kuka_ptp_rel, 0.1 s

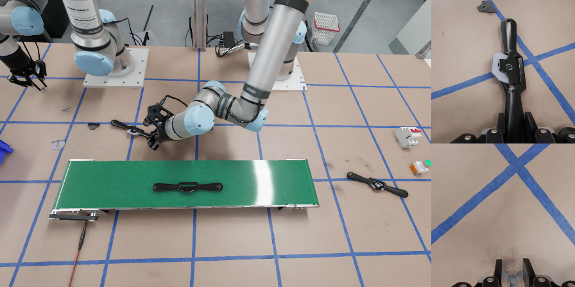R joints 4 -99 149 -141 -90 43, 145 -644 27, -2 2 -100, -77 64 2, 24. L joints -117 -125 -109 -32 48 85, 379 -172 15, -28 -61 -74, -91 41 1, 25. Camera 808 13 706, -50 7 -86, 3 100 6

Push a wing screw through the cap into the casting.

R: PTP_REL {A1 6.43, A2 0.55, A3 -1.75, A4 4.21, A5 -1.61, A6 8.23}
R: GRIP(0.0)
L: GRIP(0.0)
